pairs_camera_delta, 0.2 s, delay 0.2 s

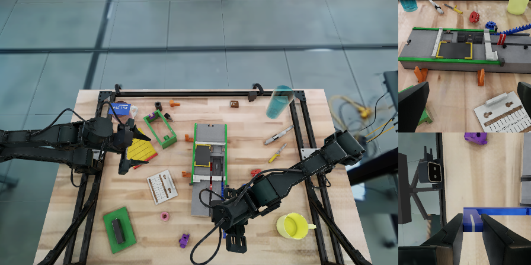R 87 299 708, -30 69 66, 4 -69 73, 16. L -184 63 788, 85 21 49, 2 91 -42, 80. Camera 937, -1 -42 -91

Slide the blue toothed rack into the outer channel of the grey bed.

R: position x=+0 y=+17 z=+15 rotation rx=+5.2 ry=+0.1 rz=+0.1 grip=-16 | L: position x=+0 y=+0 z=+0 rotation rx=+0.0 ry=+0.1 rz=+0.0 grip=+1
